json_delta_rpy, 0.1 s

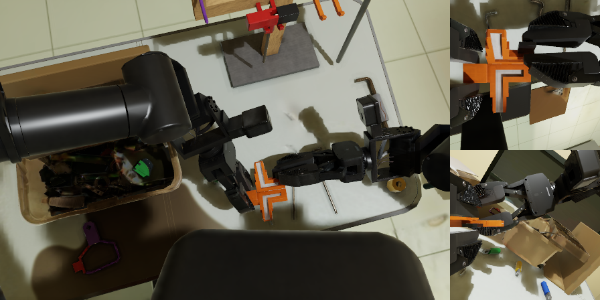R 248 -119 75, 9 98 -17, 61 -19 -77, 19. L 212 -40 50, -59 -35 -73, -81 19 56, 26. Camera 156 24 780, 23 -5 -97, -23 -97 0

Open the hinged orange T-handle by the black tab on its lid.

{"right": {"position": {"x": -1.0, "y": -4.0, "z": 1.4}}, "left": {"grip": 0.00}}
